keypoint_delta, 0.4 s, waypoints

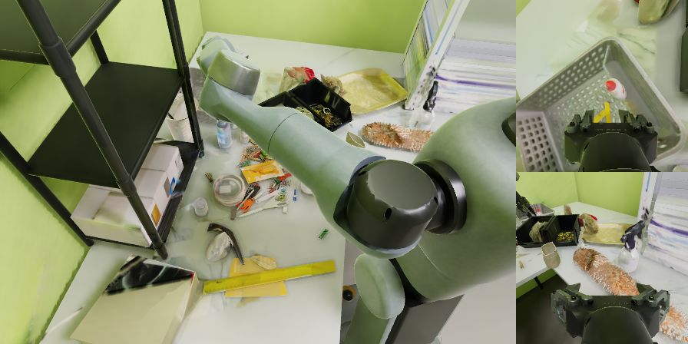R 596 747 675, -46 57 68, 84 4 53, 103. L -120 829 948, -4 91 40, 64 33 -69, 48. Camera 875, 0 80 60, 100 0 0

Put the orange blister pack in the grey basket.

L536424443519512451494505508
